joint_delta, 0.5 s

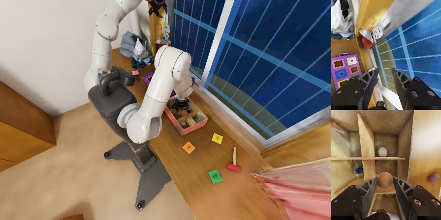R joints 51 -95 -81 -111 -67 -14 -26, 357 -125 130, 0 0 -100, -96 28 0, 37. L joints -51 -72 56 -28 136 26 72, 628 303 601, 69 0 -72, 66 -42 63, 32. Camera -110 -435 913, 41 40 -82, 70 -71 0

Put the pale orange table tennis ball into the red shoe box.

R439495494518506515541463 L500500500500500500500499
